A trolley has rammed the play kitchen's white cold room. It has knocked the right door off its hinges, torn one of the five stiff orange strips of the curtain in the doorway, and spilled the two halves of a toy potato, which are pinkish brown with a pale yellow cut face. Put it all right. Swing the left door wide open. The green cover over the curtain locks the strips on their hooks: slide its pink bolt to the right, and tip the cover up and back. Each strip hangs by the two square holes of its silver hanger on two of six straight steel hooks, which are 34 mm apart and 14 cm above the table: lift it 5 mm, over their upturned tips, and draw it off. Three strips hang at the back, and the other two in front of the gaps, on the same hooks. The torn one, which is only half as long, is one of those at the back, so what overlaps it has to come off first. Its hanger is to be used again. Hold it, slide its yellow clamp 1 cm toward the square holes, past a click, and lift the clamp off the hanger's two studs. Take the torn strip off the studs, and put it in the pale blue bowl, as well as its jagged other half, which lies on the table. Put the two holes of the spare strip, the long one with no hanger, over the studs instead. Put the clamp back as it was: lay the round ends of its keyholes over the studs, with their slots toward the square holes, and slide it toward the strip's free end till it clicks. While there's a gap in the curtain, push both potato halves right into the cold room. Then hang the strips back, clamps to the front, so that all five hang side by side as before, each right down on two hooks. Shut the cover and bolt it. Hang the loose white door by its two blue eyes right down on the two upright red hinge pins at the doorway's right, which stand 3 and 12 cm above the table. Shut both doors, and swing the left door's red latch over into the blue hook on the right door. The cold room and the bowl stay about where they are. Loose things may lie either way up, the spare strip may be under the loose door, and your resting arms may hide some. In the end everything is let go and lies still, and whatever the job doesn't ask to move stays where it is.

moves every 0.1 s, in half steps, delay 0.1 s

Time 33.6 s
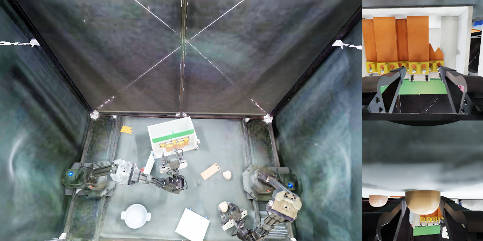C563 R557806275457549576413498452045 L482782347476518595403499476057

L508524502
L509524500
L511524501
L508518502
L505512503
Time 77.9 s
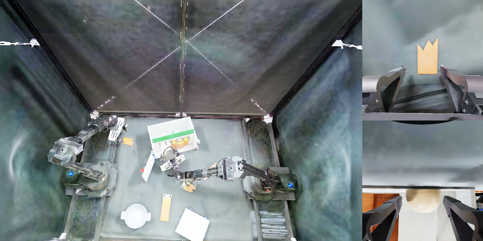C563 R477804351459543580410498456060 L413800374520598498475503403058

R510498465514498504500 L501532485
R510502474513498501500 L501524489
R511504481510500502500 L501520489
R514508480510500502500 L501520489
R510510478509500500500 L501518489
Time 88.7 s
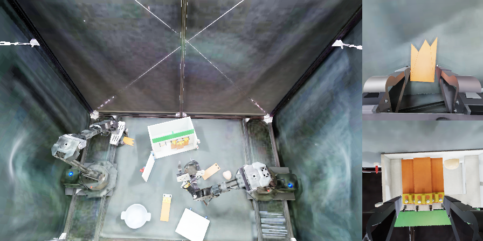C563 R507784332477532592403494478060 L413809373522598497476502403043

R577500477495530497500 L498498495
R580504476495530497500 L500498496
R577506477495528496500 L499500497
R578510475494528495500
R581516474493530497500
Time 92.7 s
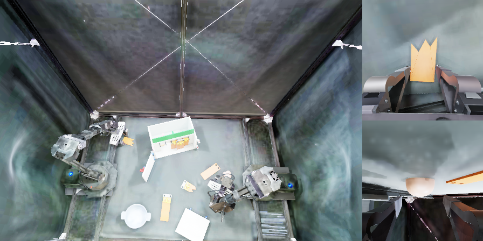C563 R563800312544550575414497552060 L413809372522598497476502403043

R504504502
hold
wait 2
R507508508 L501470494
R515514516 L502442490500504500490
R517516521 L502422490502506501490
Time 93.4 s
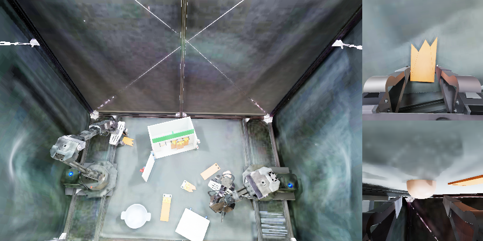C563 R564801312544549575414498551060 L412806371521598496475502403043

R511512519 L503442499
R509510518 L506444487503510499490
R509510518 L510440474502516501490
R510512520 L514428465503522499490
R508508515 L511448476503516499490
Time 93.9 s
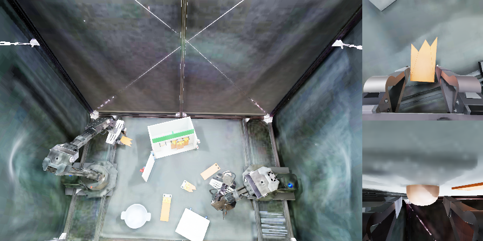C563 R567803315543549576414498551060 L413794367521598495468502405043

R508508515 L510450474502516501490
R509510518 L511444468504520502490
R510512520 L515432458504526500490
R508508517 L510452474504518500490
R506504510 L510454469502520501490
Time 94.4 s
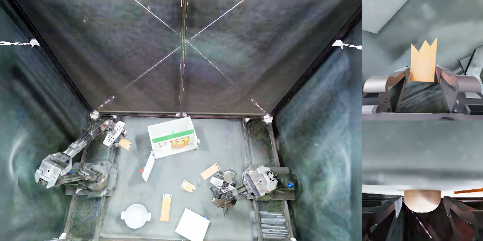C563 R568806318543549576414498551060 L416781357520598493452503412043

R504502506 L513448462504524502490
R503502504 L517440455504528500490
L519442449504530500490
L519444445504532502490
L516452452502528501490
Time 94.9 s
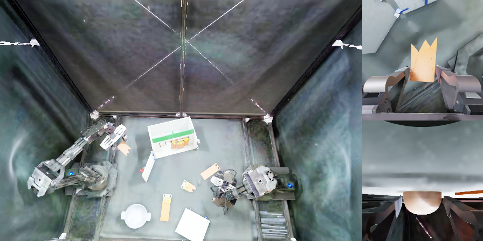C563 R569806319543549576414498551060 L418770347518598491436505424043

L517456450502530501490
L519458445502532501490
L518464453504526500490
L519466449504528500490
L520466443504532502490
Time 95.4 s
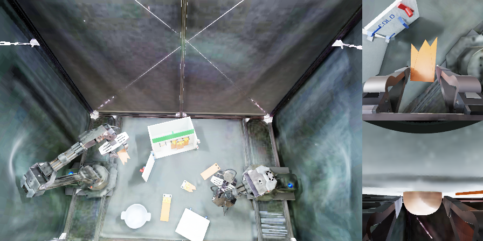C563 R569806319544549575414498551060 L422762334515598489419506442043

L519474454502526501490
L519478449502528501490
L522478444503530499490
L519482454502526501490
L519486449502528501490
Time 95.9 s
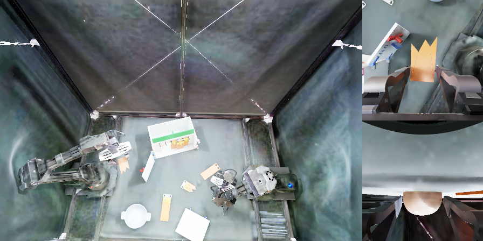C563 R569806319544549575414498551060 L425757321512599488407507463043

L522488444504530502490
L519490454504526502490
L521496450504528502490
L525500443504530502490
L522500453502524501490
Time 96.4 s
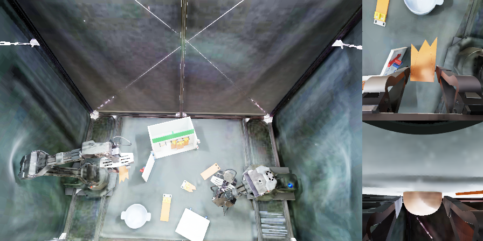C563 R569806319544549575414498551060 L427756309508599488401506485043

L524504449502526501490
L527510442502528501490
L522508448502524501490
L523514447503526499490
L527520442504530500490
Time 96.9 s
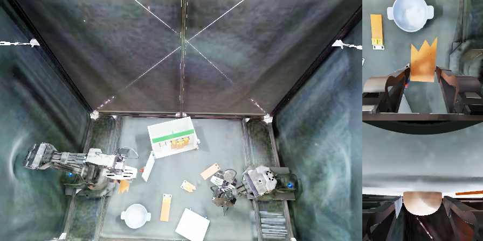C563 R569806319544549575414498551060 L430758297505599487400506508043

L524516449504526502490
L522522448502526501490
L526530446503528499490
L522530448503526499490
L521536446504526500490
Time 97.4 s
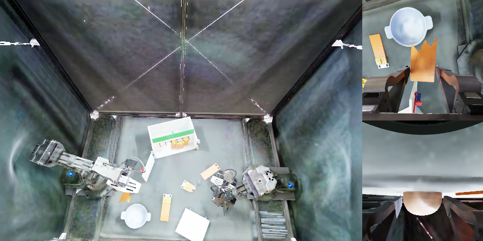C563 R569806319544549575414498551060 L433763285502599488405505529043

L524544445504528500490
L524546445502528501490
L523550447502528501490
L523556447503526499490
L523560442503528499490
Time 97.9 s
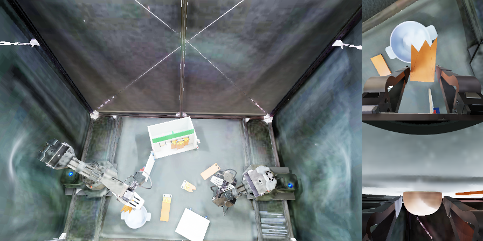C563 R569806319544549575414498551060 L436773274499600490413504549043

L516540461503520499490
L515544467502516501490
L518552466500516500490
L519554465501516498490
L512552475501510498490
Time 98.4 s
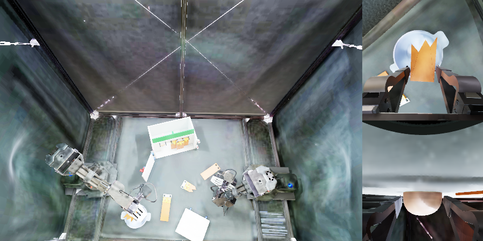C563 R569806319544549575414498551060 L439785265497600492422503563043

L508548488
L505544498
L503530499
L503526499
L502524501
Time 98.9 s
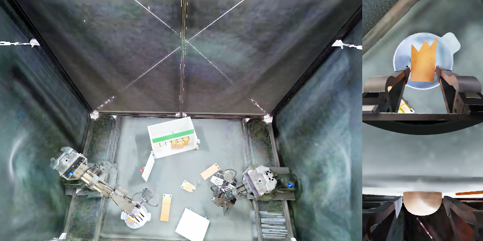C563 R569806319544549575414498551060 L440793262498600492424503565043

L502526501
L503526504
L503522504
L503522504
L503520504
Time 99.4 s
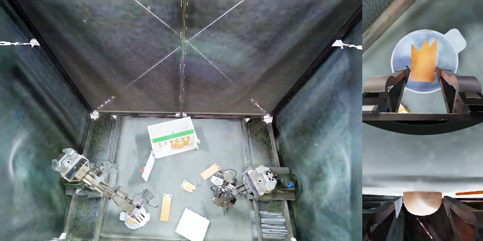C563 R569806319544549575414498551060 L440797262498600492425503566043

L501516503
L502510501
L502506501
L504504502
L503506504
L503504504
L502504501
L502504501
L502504501
L503504504
L503504504
L502504501
hold
R500500500499502497494 L502504501501500503514
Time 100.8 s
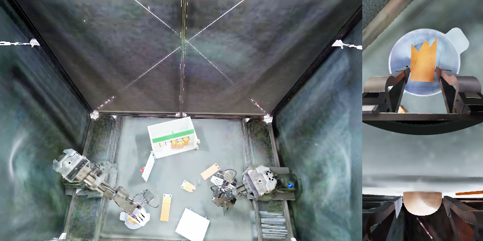C563 R569806319544549575414498551060 L440799262498600492425503566043

R498500499499500497494 L503504504501500503512
R500498500501500498488 L504504502500500500509
R498498499500500500488 L504502500
R497500501500500500488 L504500500
R497500501498500499488
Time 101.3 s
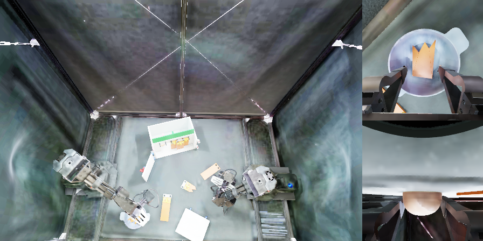C563 R569806319545549575414498552048 L440799262497600492425503566053

R498500499498500499494
R498500499500500500494
R498500499500500500494 L503472504
R498500499498500499504 L503440504500496500500
L504416502
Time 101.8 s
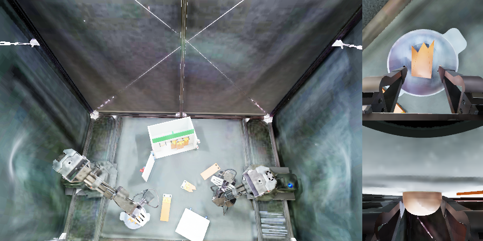C563 R569806319545549575414498552048 L439797263496600493425502566053

L506432501499494497500
L505434509497478496500
L502430514495462497500
L501432521493454497500
L501442521493454497500
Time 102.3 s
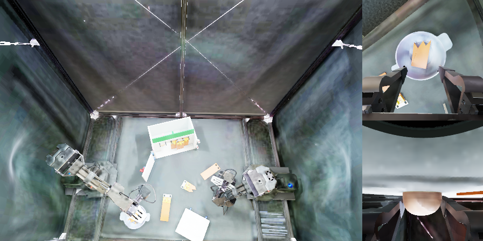C563 R569806319545549575414499552048 L438783264497600491416503555053

L500456520495454497500
L497464521494454499500
L494472522494452499500
L493480525494452499500
L492486523494454499500
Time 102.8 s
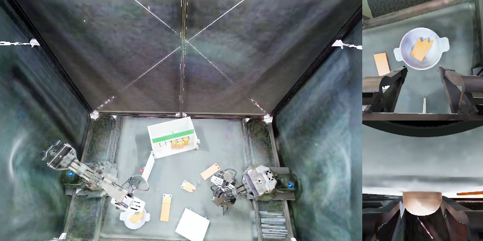C563 R569806319545549575415499552048 L437774268503599487403506522053

L492490523496454500500
L493494523496452500500
L493498523496452500500
L495504524496452500500
L495508524496454500500
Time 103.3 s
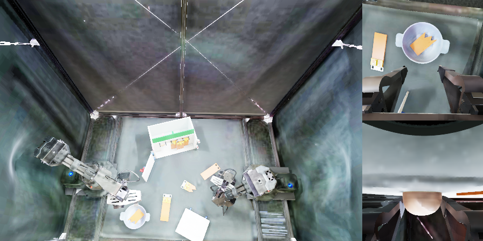C563 R569806319545549575415499552048 L435772272509598484401506486053

L494514526496454500500
L494516526496452500500
L493522523496452500500
L493524523496454500500
L493530523496454500500
